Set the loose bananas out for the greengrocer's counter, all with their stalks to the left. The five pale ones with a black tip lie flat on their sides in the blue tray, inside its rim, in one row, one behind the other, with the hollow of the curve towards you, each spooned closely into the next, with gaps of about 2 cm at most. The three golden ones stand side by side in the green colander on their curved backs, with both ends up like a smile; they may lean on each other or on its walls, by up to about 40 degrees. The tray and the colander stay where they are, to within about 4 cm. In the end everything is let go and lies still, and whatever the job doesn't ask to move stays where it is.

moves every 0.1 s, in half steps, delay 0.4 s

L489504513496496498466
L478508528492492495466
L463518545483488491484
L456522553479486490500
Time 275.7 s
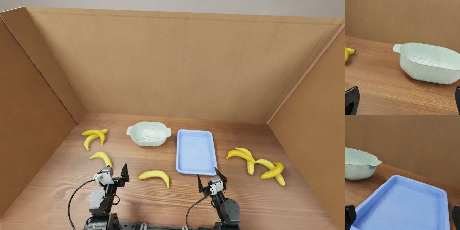C547 R547674321472500596594482528092 L434676329501507600598481500092

L454514558481486487500
L455492564485486487500
L453480568489484489500
L449478570491484489500
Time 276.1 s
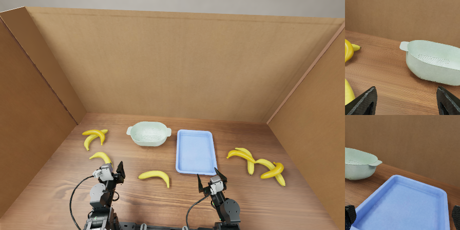C547 R547674321472500596594482528092 L428682335494516598597480509059

L445480570493482488500
L441480571493480488500
L441478573493478490500
L437476573493478490500
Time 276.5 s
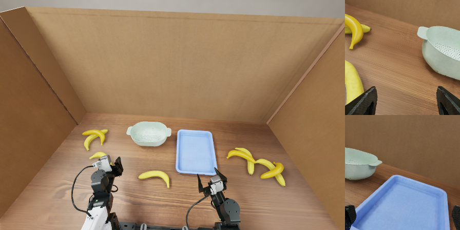C547 R547674321472500596594482528092 L422687344489531594595476519059

L435482571489476491500
L435486571489476491500
L435486573489476491500
L433486573489476491500
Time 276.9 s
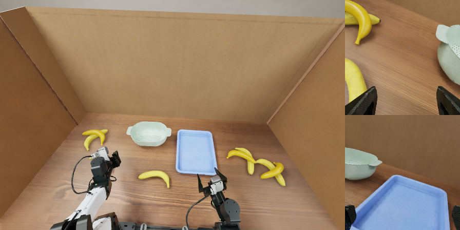C547 R547674321472500596594482528092 L415690354483543589591473530059

L433486573491474491500
L433486573491474493500
L431488573489474493500
L431490573489474493500
